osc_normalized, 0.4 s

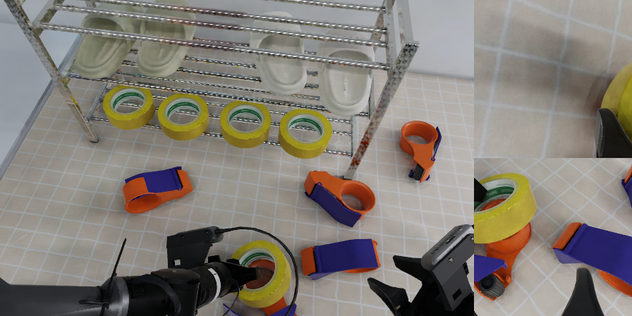R 213 -201 192, 50 54 -67, 73 -68 0, 51. L 207 47 63, 43 -26 -86, 19 -91 37, 23. Camera 13 2 768, 54 10 -84, 18 -98 0

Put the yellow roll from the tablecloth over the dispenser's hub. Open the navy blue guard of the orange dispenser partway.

[0.000, 0.000, 0.000, 0.000, 0.000, 0.000, -0.01, 0.058, -0.060, 0.013, 0.176, -0.122, -0.364, 1.00]
